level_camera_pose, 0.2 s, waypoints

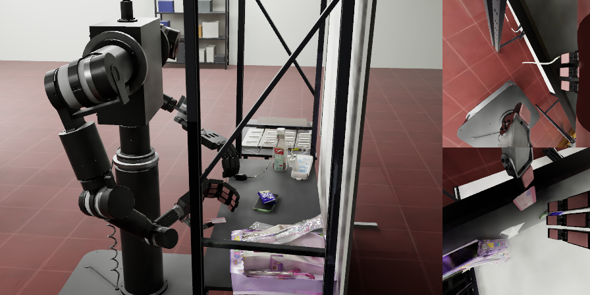R -9 923 1731, 42 69 59, 83 -55 5, 80, tips -29 90 162, -5 172 196, -11 197 172, -8 216 143. L -64 888 2173, -26 37 -89, -86 -50 4, 106, tips -31 -94 162, 29 -206 205, 22 -230 179, 20 -248 147. Camera 925, 0 34 94, 100 0 0
R498731683542569559583445505080t500500500i500500500m500500500r500500500 L484722793474537411414450504106t500500500i500500500m500500500r500500500

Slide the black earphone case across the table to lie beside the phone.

R498729683542569559583445505080t501500500 L486724791475538411414450503106t501500500m503504496r503504496
